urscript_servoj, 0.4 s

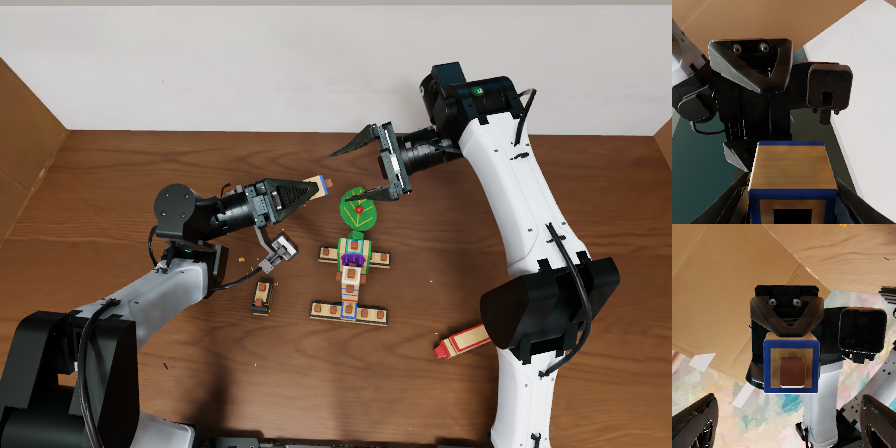R joints 15 128 136 -87 -72 65, 389 10 309, -17 93 -31, -75 -33 -57, 66. L joints -6 96 47 66 66 110, 378 64 290, 31 -94 11, 58 10 -81, 31. Camera 54 4 754, 49 3 -87, 3 -100 -2
servoj([0.2586, 2.2340, 2.3780, -1.5255, -1.2498, 1.1280]) # right
rq_move(69) # right
servoj([-0.0994, 1.6735, 0.8278, 1.1481, 1.1604, 1.9152]) # left
rq_move(166) # left

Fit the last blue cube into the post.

servoj([0.2939, 2.1437, 2.2036, -1.3257, -1.2390, 1.2389]) # right
rq_move(85) # right
servoj([-0.0994, 1.6735, 0.8285, 1.1481, 1.1557, 1.9148]) # left
rq_move(255) # left
